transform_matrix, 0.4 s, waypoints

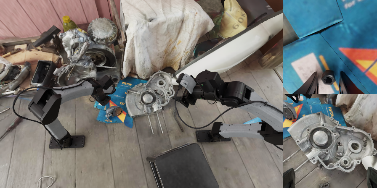R 165 -183 301, 45 57 -69, 86 -50 14, 85. L 247 233 17, 8 0 -100, -64 -77 -6, 27. Camera -156 15 936, 44 -3 -90, -4 -100 1
right matrix: 0.262 0.855 0.447 0.165 0.652 -0.498 0.572 -0.183 0.712 0.142 -0.688 0.301; gripper: 0.085
left matrix: 0.763 -0.641 0.081 0.247 -0.643 -0.766 0.004 0.233 0.060 -0.055 -0.997 0.017; gripper: 0.027

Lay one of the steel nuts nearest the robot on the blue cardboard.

right matrix: 0.262 0.856 0.446 0.165 0.653 -0.498 0.571 -0.183 0.710 0.142 -0.689 0.301
left matrix: 0.786 -0.611 0.095 0.249 -0.617 -0.786 0.050 0.246 0.044 -0.098 -0.994 0.061; gripper: 0.028
